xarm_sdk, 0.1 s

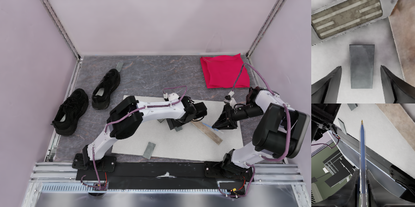R 172 -247 116, -2 77 -64, -22 -63 -75, 9. L 223 -74 33, 44 23 -87, 48 -87 2, 59. Camera -139 -13 851, 49 5 -87, 6 -100 -3
right.set_servo_cartesian([172.0, -247.1, 116.2, -130.5, 10.6, -7.2])
right.set_gripper_position(92)
left.set_servo_cartesian([222.8, -73.8, 33.1, 178.8, -29.6, 29.6])
left.set_gripper_position(609)

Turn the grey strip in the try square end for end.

right.set_servo_cartesian([171.8, -247.1, 116.3, -130.5, 10.6, -7.2])
right.set_gripper_position(0)
left.set_servo_cartesian([222.9, -74.3, 37.7, 178.7, -29.5, 29.6])
left.set_gripper_position(632)
